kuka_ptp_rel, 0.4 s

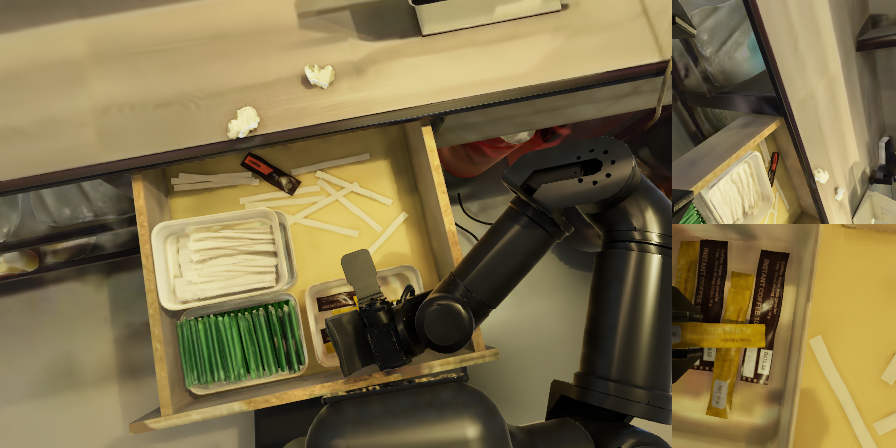R joints 91 -155 -52 -147 -153 -29 -69, 177 -34 -137, 5 1 -100, 14 -99 0, 19. L joints 52 53 96 -123 34 67 -85, 253 529 180, 69 -43 -59, -50 -86 4, 105. Camera 201 27 772, 19 -4 -98, -20 -98 0

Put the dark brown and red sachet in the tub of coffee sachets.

R: PTP_REL {A1 -1.56, A2 -0.25, A3 0.00, A4 -0.50, A5 -1.77, A6 -0.29, A7 0.87}
R: GRIP(37.2)
